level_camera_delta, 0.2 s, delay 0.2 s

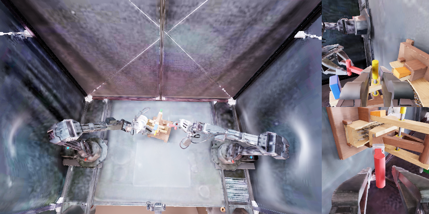R 113 945 315, -65 70 29, -67 -71 19, 29. L -34 987 277, 93 37 -7, -36 93 10, 10. Camera 1142, 1 91 42, 100 -1 0

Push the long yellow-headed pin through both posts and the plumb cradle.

R501502500500500499501 L504500518499499500490
